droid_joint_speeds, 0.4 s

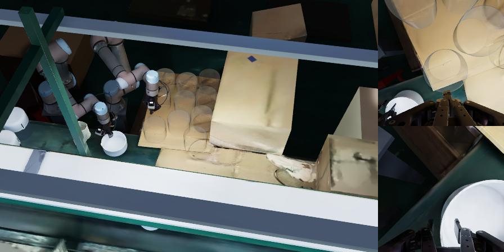R joints 132 -73 112 -128 -89 98, 301 223 66, -1 0 -100, 82 57 -1, 40. L joints 125 -104 111 -100 -99 65, 277 537 282, 15 -9 -99, 50 87 0, 0. Camera 1832 776 2299, -58 0 -81, 1 100 0

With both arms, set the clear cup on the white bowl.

[0.06, 0.00, -0.48, 0.50, 0.11, -0.16, 0.43, 0.55, 0.11, 0.25, -0.30, -0.17, 0.49, 1.00]
